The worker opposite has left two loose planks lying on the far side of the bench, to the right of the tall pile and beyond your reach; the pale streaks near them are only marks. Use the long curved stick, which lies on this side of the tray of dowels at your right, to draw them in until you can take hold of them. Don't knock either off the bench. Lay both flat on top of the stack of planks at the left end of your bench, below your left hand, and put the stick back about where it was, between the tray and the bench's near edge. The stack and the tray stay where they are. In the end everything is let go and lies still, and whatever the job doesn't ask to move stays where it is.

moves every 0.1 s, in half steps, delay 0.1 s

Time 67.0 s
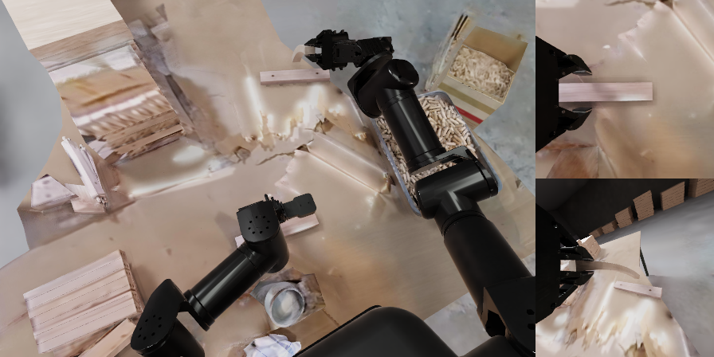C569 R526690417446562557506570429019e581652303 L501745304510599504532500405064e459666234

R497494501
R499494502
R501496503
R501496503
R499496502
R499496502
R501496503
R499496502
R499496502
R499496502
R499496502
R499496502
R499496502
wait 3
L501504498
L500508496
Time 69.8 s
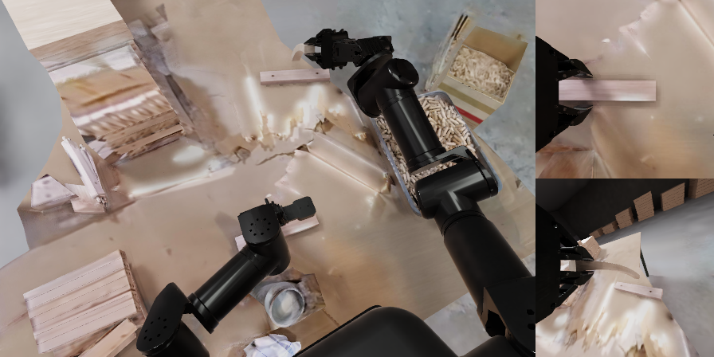C569 R525689417446562557506571429019e581652303 L501750303510599504535500406055e461668233

L503510499
L501508498
hold
hold
hold
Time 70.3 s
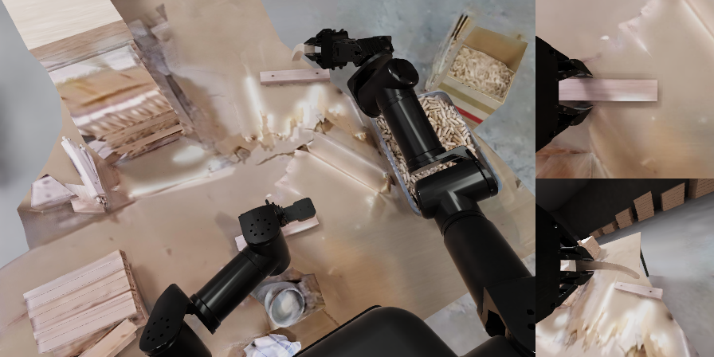C569 R525689417446562557506571429019e582653302 L501751302510599504535500406055e462669233

hold
R502520494502500501490 L500500500500500500460
R504540491506500502490 L500500500500500500460
R508560482506498502490 L500500500500500500460
R509564478504498502490 L500500500500500500460
R506532476494504499490 L500500500500500500460
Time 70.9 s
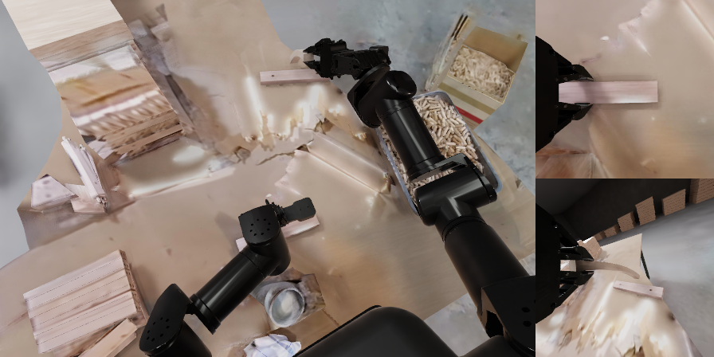C569 R526698415444558559506574433019e583657300 L501751303510599504535500406042e462669233

R498500475485508500490 L500500500500500500460
R482480475488512503490 L500478500
R480488474490518502490 L500458500
R475496466492520503490 L496422505
R474500459492520503490 L490400502
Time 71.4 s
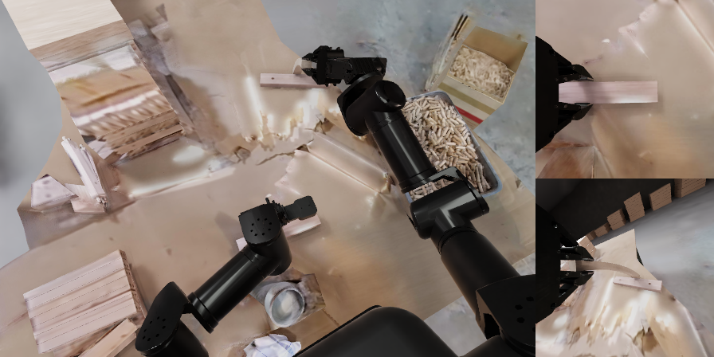C569 R523695408453564561493567426019e581665294 L501741301510599502535498406042e455665232

R475504452495516502490 L453402498
R477504451497512503490 L418414489
R481508446497506501490 L383438479501496503490
R487510444 L378450476
R490510441497498501490 L371458471502496501490
